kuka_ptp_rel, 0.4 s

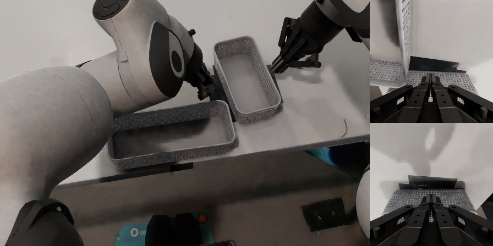R joints -7 52 0 -66 29 103 15, 718 -221 61, -14 49 -86, -97 -24 3, 1. L joints -10 41 -13 -92 -28 144 -148, 681 -76 60, 10 -48 -87, 97 26 -3, 1. Camera 170 6 863, 47 -3 -88, -6 -100 0

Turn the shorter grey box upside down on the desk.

R: PTP_REL {A1 0.62, A2 -0.57, A3 0.61, A4 -1.39, A5 0.44, A6 0.58, A7 0.36}
R: GRIP(0.4)
L: PTP_REL {A1 -2.88, A2 1.20, A3 2.24, A4 2.35, A5 -1.91, A6 -0.73, A7 0.15}
L: GRIP(0.2)
